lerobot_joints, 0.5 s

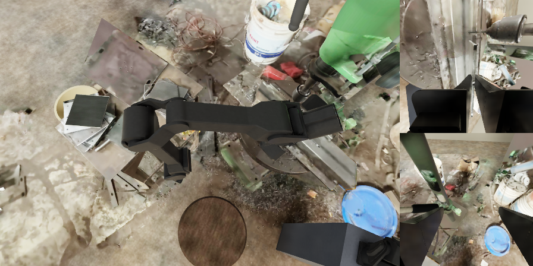R joints 0 70 74 -45 -1 1, 351 -307 272, 76 2 -65, 1 -100 -2, 86. L joints -62 79 62 -37 -21 -117, 220 21 166, 57 -33 -75, 66 -36 66, 3. Camera -117 167 738, 34 16 -93, 41 -91 -1
{"right_j1.pos": 0.4, "right_j2.pos": 69.7, "right_j3.pos": 73.8, "right_j4.pos": -44.8, "right_j5.pos": -0.7, "right_j6.pos": 0.8, "right_grip.pos": 100, "left_j1.pos": -62.2, "left_j2.pos": 79.0, "left_j3.pos": 62.1, "left_j4.pos": -36.6, "left_j5.pos": -20.8, "left_j6.pos": -116.6, "left_grip.pos": 3}

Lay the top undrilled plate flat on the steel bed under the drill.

{"right_j1.pos": 0.4, "right_j2.pos": 69.7, "right_j3.pos": 73.8, "right_j4.pos": -44.8, "right_j5.pos": -0.7, "right_j6.pos": 0.8, "right_grip.pos": 100, "left_j1.pos": -62.9, "left_j2.pos": 78.6, "left_j3.pos": 55.3, "left_j4.pos": -30.4, "left_j5.pos": -21.0, "left_j6.pos": -116.8, "left_grip.pos": 0}
